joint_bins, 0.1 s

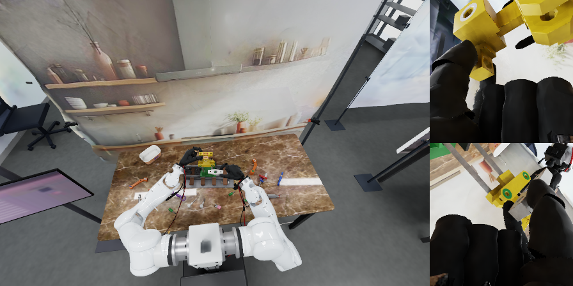R joints -105 -61 87 -120 -18 -8 11, 415 -104 290, 10 99 -1, -99 10 0, 21, tips 11 -125 206, 17 -157 189, -24 -127 100, -12 -128 91, 9 -120 81. L joints 52 -52 -33 -88 -24 -19 14, 524 6 347, -9 -96 25, 100 -10 0, 18, tips -19 129 201, -11 150 191, -28 125 101, -16 123 93, 2 118 87. Camera -116 -40 1262, 62 -4 -79, -9 -100 -2

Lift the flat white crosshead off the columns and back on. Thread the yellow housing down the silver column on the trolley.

128 128 128 128 128 128 128 0 128 128 128 128 128 128 128 128 128 128 128 128 128 128 128 128 128 128 129 128 127 128 0 128 128 128 128 128 128 128 128 128 128 128 128 128 128 128
